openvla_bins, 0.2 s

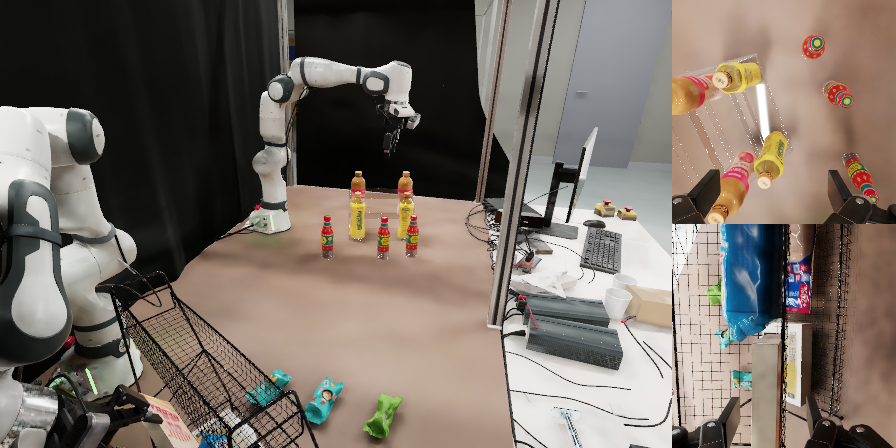R -322 356 696, 49 48 73, -51 83 -20, 58. L 215 -278 1677, -8 88 47, -35 42 -84, 88. Camera 805, 0 -92 -39

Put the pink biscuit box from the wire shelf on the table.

128 128 128 128 128 128 168 128 128 128 128 128 128 254
